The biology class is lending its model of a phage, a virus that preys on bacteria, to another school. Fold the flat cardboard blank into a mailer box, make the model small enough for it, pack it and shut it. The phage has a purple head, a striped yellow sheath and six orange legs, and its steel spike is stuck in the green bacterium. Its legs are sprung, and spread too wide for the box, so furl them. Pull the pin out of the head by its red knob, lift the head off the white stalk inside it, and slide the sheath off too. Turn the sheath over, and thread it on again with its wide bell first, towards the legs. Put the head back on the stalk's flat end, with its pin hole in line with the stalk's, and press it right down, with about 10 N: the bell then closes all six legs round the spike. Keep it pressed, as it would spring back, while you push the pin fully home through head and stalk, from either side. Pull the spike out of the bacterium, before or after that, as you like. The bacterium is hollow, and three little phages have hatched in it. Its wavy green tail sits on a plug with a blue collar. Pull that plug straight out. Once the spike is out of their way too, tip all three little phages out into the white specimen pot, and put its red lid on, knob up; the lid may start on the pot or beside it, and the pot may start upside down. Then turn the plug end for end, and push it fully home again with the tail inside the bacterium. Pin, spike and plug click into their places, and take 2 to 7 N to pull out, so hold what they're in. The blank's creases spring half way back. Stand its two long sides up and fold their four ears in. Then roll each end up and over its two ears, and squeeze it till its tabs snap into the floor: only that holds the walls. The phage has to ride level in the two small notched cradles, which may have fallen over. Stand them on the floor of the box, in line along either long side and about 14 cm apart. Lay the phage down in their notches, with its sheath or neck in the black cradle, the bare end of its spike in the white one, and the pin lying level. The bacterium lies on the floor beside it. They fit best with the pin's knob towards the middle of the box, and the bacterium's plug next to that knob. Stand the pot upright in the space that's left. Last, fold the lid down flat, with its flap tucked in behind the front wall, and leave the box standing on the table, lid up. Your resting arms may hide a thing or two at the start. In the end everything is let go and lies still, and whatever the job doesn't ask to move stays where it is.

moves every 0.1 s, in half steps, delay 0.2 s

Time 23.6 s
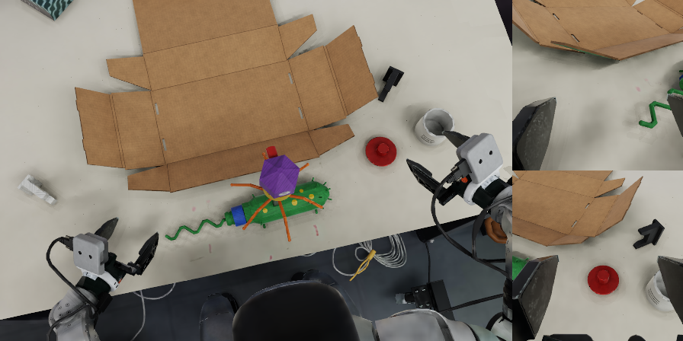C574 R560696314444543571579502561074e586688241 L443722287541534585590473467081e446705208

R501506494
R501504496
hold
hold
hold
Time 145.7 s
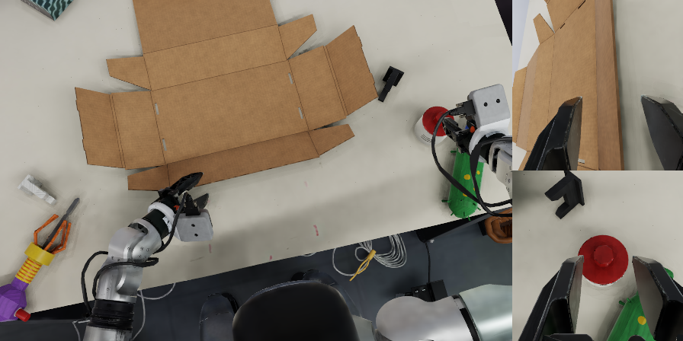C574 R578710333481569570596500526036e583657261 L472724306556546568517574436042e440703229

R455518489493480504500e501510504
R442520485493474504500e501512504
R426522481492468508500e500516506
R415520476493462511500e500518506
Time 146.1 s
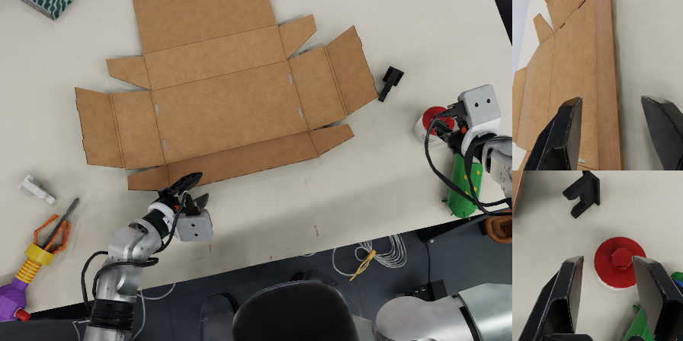C574 R573712332473570566594505533036e583658262 L472724306556546568517574435042e440703229

R409520469493458511500e503520505
R405518461495456513500e503524503
R402510456496454516500e504526501
R403504451498452518500e504528499
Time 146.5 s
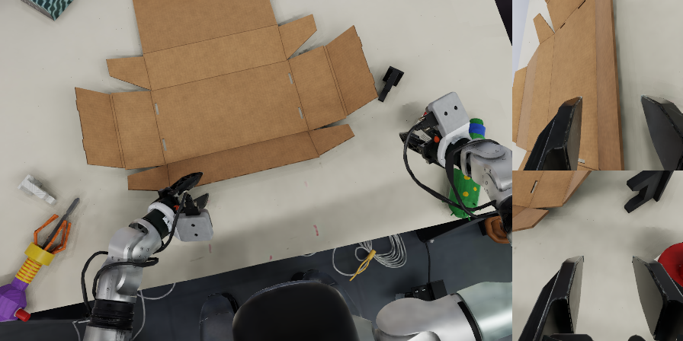C574 R558716327455570555584514552036e583662263 L472724306556546568517574436042e440703229

R409496446500452516500e505530495
R418492440502454517500e507532489
R429486439504456517500e508534485
R439478441506458516500e509534482
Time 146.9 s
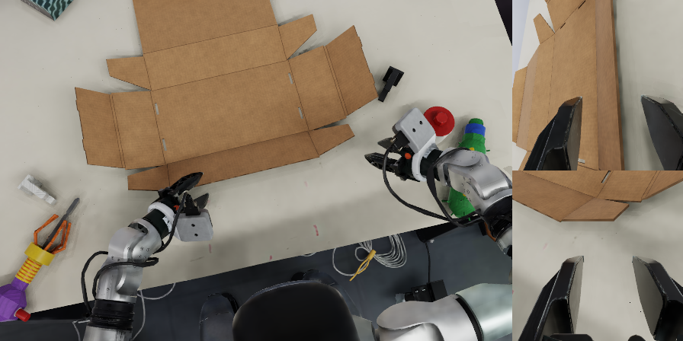C574 R543719318434565538566525571036e584667263 L472724306556546568517574436042e440703229

R450470446511462515500e508532477
R465472444511466513500e510530469
R478468447516470510500e509528465
R490470450517474506500e510526461
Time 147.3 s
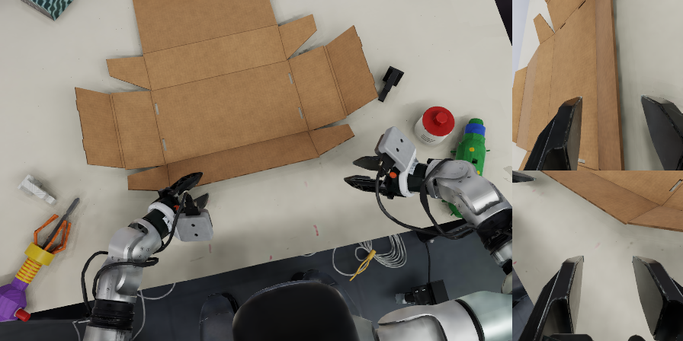C574 R533716308420556523545531584036e585674259 L472724306556546568517574436042e440703229

R503468457520478503500e509522457
R514474460519484497500e507518454
R523476465520488493500e506514452
R530482464518490488500e506510452
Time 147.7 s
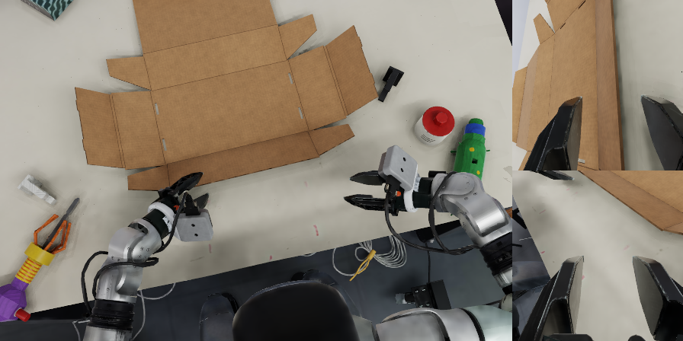C574 R533712300415550516532526591036e587678252 L472724306556546568517574436042e440703229

R537484468516494486500e504506452
R541488469515496481500e502502451
R543490470513498481500e502500451
R543494470512500478500e499496454
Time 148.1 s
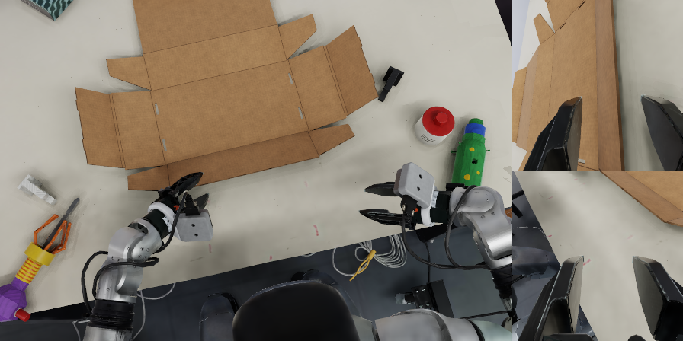C574 R539709294417553518530516594036e588680243 L472724306556546568517574436042e440703229

R542496473510502478500e499494456
R539496475508502477500e499494463
R536498478505502479500e498494468
R530500481502502482500e499492473
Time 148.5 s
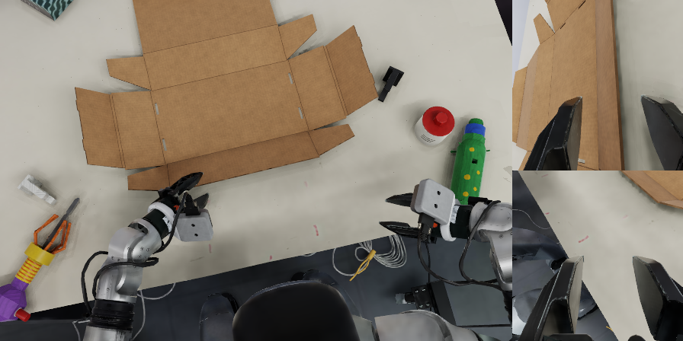C574 R546708290423560522533507594036e588680235 L472724306556546568517574436042e440703229

R523502483502502486500e499494479
R514504487501502490500e498496485
R507504489500500494500e498498491
R502506492
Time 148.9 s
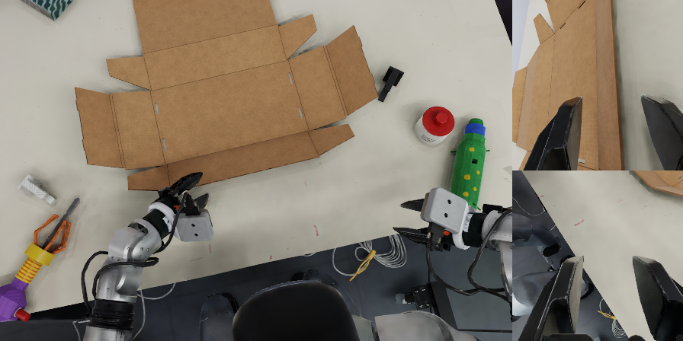C574 R551707288429565526535501594036e588679231 L472724306556546568517574436042e440703229

R502506492
R502508492
R502508492
R500504494
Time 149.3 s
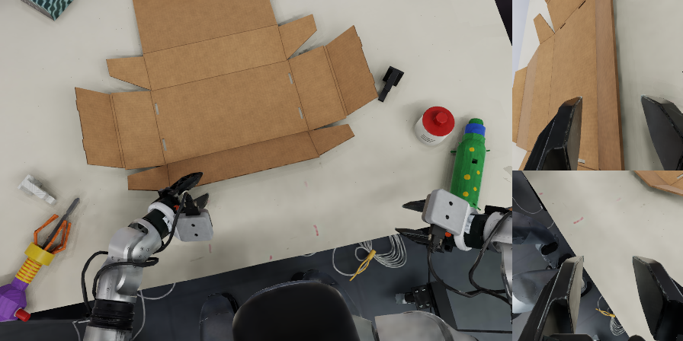C574 R552706287430566526535500594036e588679231 L472724307556546569517574436042e440703229

R499502496
hold
hold
hold
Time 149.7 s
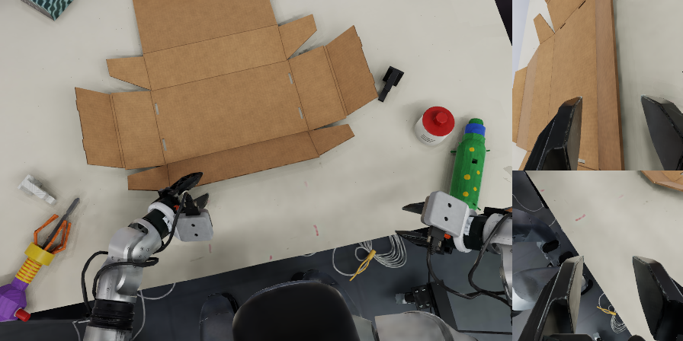C574 R552707287430567525535501594036e588679230 L472724307556546569517574436042e440703229

R500502500500500500464 L514508518
R500500500500500500464 L528518536501500502500
R500500500500500500479 L531526541
L523532533
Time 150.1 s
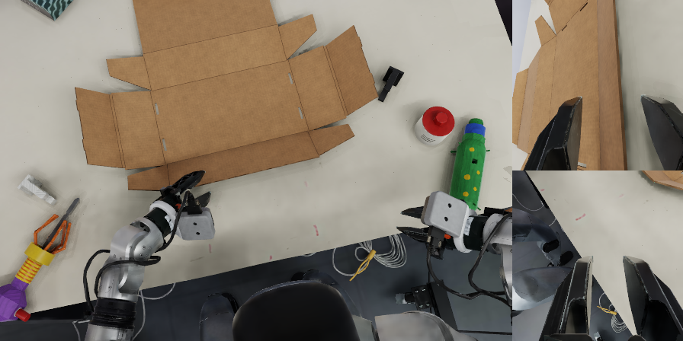C574 R552707286430567525535501594012e588679230 L474724308557545569518575436042e441704230

L515526522
L510520517
L503508511500500502473
L500498508500500502473
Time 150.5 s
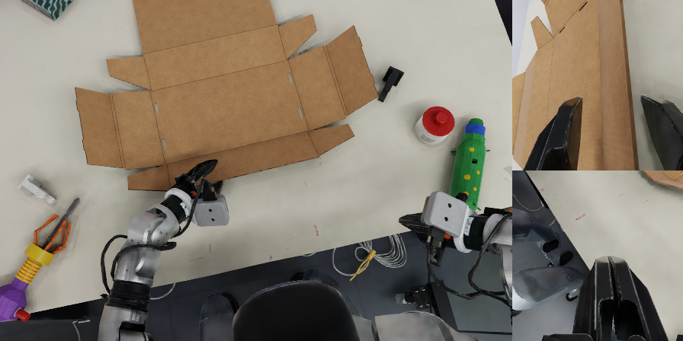C574 R552707286430567525535501594000e588679230 L478728314556546569517575436042e445706236

L500494506502500500479
L500492506500500500491
L501492504502500500494
L501492504
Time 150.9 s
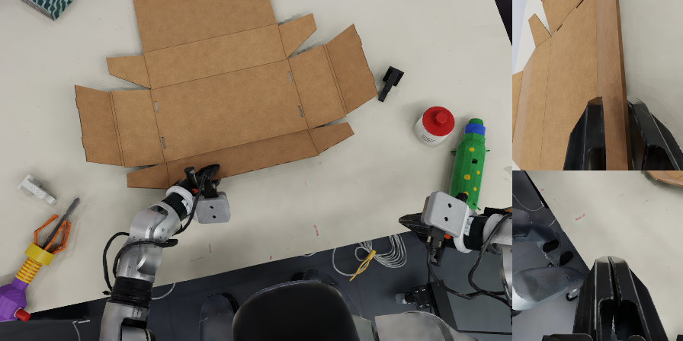C574 R552707286430567525535501594000e588679230 L478729315556546569517575436011e445706237

L501494502
L501496502
L501496502
L501496502500502500493
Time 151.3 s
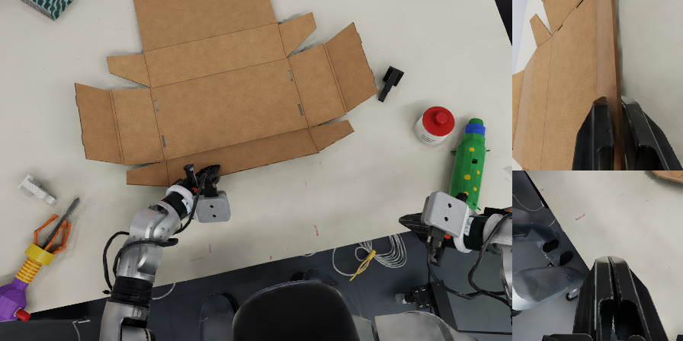C574 R552707286430567525535501594000e588679230 L478728315555546569517575436007e445706237

L501496502500502500493
hold
hold
hold
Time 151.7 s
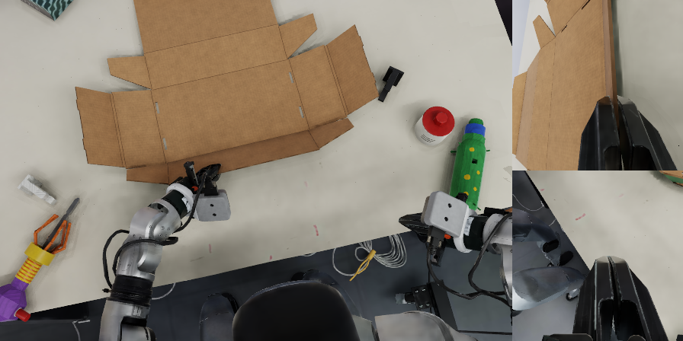C574 R552707286430567525535501594000e588679230 L478727316556546570517576437002e445705238

L506496475483500496498
L512490452469500492498
L519486435459498490498
L519484433457498489498
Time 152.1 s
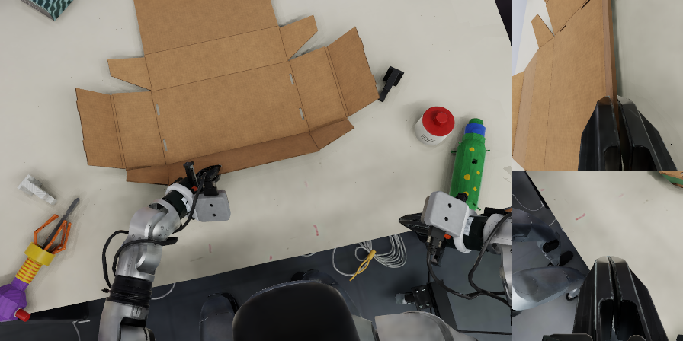C574 R552707286430567525535501594000e588679230 L479727314556548567518572433002e445705237

L519486433456498487498
L517488432456498487498
L517490432455498489498
L517490432455498489498
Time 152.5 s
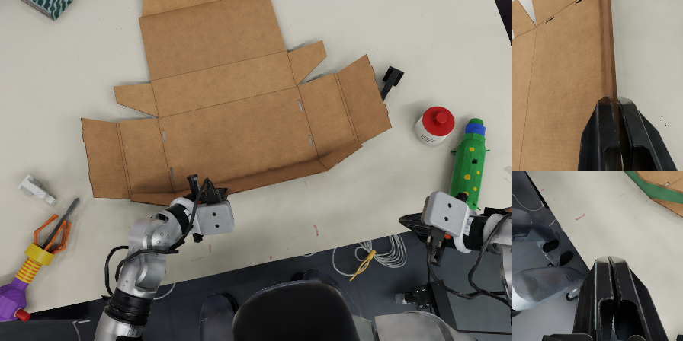C574 R552707286430567525535501594000e588679230 L482725302560560553522551417002e443705233

L517492434453498488498
L517494434454498486498
Re502490499 L515496440461496490498
Re502490499 L514496446469496492498
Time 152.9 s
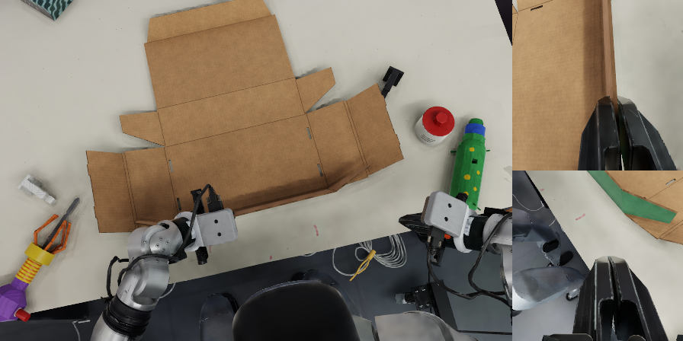C574 R552707286430567525535501594000e588679230 L485723291565567536525526407002e441703232

L509498455477498494498
L507500463484498496498
L505502470492498498498
L504502476
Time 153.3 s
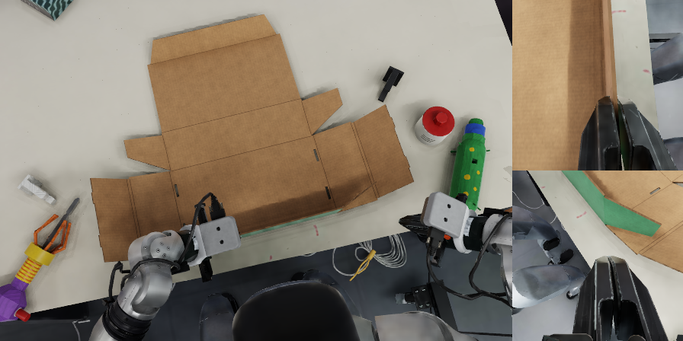C574 R552707286431568525534501594000e588678230 L488722282568569525527508404002e441703232

L503502480498498500498
L502502482
L502502484498498501498
L502502484
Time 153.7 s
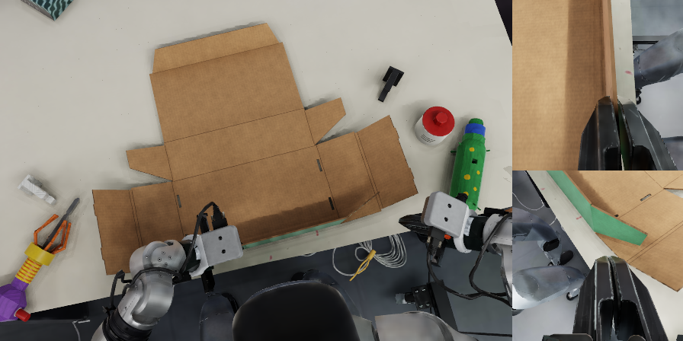C574 R552707286431567525535501594000e588678230 L489723278569569523527505404002e440703229

L501502488
L500502492
L499502496
L499504498
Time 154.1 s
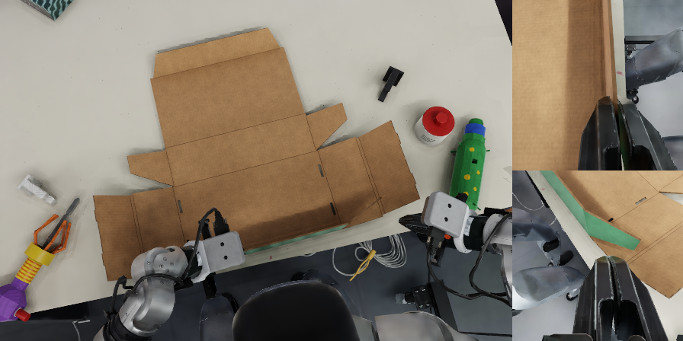C574 R552707286430567525535501594000e588678230 L490722276568570522527505404002e440703228

L498504500
L496504499
L496504499
hold
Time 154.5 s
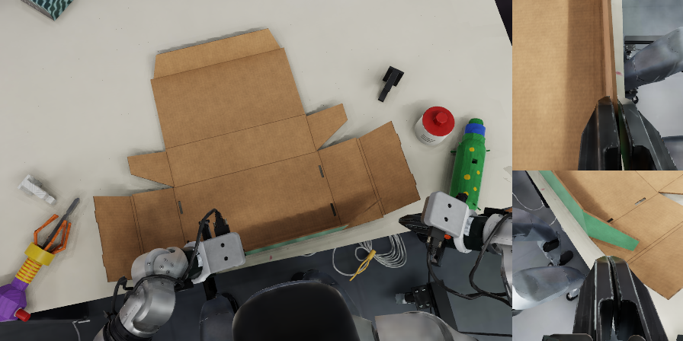C574 R552707286430567525535501594000e588678230 L490722276568570522527504404002e440703228

hold
hold
R495500497 L493500496
R489500493 L490500491
R486500490 L488498491
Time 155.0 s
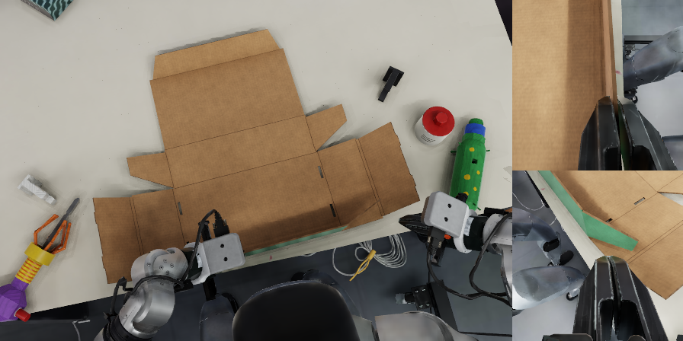C574 R552707286431567525535501594000e588678230 L490723275568570522527504404002e440703227

R486500488 L490496491
R486500488 L488498491
R485500488 L488498489
R490500491 L494498492
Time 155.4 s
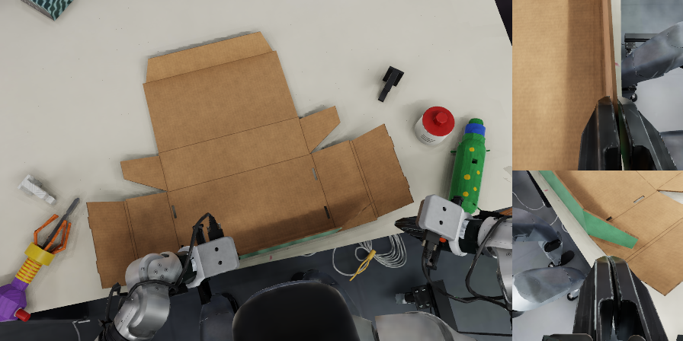C574 R550707285431568525534501594000e588677229 L487723274568570523528504404002e440702225

R495500495 L499496498
hold
hold
R485524511
